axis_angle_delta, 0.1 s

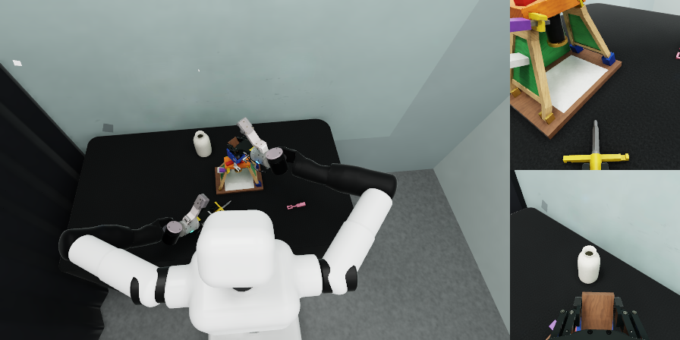R 544 21 293, 67 57 -47, 66 -75 3, 40. L 376 118 15, 55 -62 -56, -75 -66 0, 15. Camera -132 -21 1238, 50 -3 -87, -6 -100 0

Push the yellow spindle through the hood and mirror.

right position: 0.0 0.0 0.0; gripper: 0.0
left position: -0.1 -0.1 -0.1; rotation: -0.98 0.18 0.00 0.2; gripper: 0.0
